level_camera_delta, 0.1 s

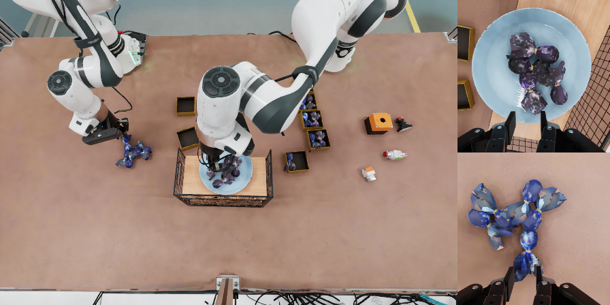R -467 862 402, 1 100 -1, -95 1 -31, 30. L -69 692 223, -13 98 -14, 27 -10 -96, 35. Camera 934, -2 94 35, 100 2 0

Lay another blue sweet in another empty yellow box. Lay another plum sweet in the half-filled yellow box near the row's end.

R501531491501502501499 L508517499502499498500
